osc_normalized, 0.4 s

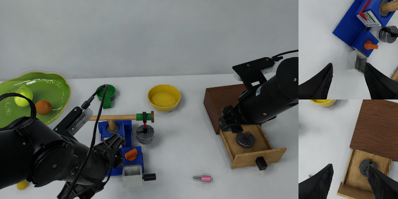R 353 -167 102, 37 16 -92, 37 -93 -2, 55. L 245 112 92, 34 -22 -91, 61 -69 39, 49. Camera 8 25 540, 69 0 -72, -3 -100 -3

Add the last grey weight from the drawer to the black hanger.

[-0.010, -0.137, -0.191, -0.015, 0.009, -0.127, -0.13, 0.000, 0.000, 0.000, 0.000, 0.000, 0.000, 0.00]
